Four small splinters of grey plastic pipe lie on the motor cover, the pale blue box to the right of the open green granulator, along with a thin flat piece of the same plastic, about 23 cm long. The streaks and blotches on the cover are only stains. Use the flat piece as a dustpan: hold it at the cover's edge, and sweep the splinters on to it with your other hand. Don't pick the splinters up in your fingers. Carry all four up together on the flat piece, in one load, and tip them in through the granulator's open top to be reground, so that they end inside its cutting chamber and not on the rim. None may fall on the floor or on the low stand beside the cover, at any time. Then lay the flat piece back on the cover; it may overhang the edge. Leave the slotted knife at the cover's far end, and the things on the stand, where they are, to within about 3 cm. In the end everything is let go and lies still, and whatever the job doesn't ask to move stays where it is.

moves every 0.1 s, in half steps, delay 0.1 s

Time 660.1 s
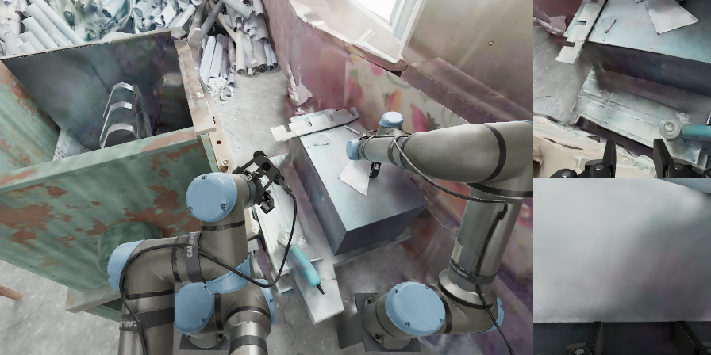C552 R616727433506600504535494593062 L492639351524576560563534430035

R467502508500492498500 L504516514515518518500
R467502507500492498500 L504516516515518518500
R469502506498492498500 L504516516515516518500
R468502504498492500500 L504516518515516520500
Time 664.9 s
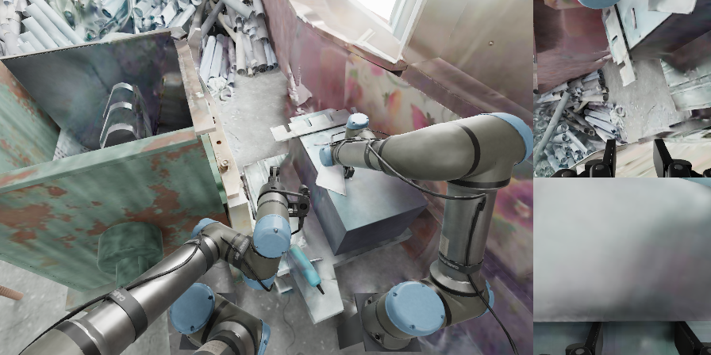C552 R585729434506600504508495600062 L500652372504548588492588452035

R471498492500494500500 L505512509507498509500
R471498492 L505512509507498509500
R471500492500496500500 L507512509507498507500
R473500494 L507514507507498507500
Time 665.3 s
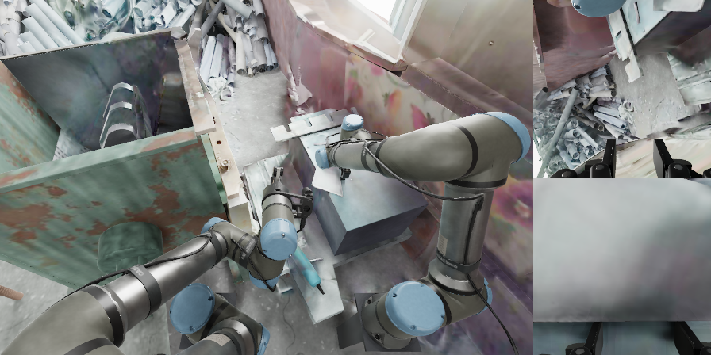C552 R580729433506600504505496600062 L501653374501544590487589457035

R477498495502496500500 L507514507509496505500
R492490497 L507514507509496505500
R504482497 L507516507508496503500
R506476499 L507514505508496503500
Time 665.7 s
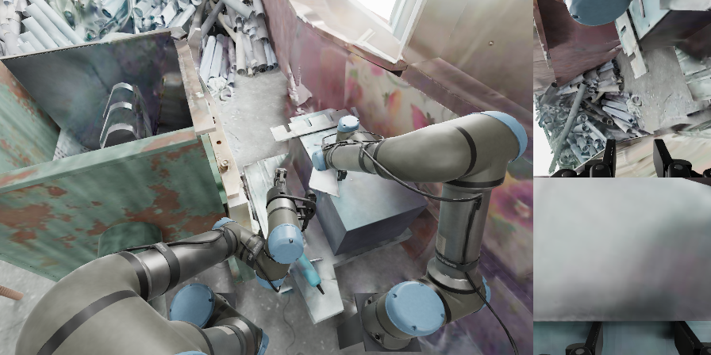C552 R577729432506600505504495600062 L502656375498539592485591461035

R504476499 L505510505508496501500
R498478500 L504508503506496501500
R498478502 L504504503508496501500
R498480500 L504502503508496499500
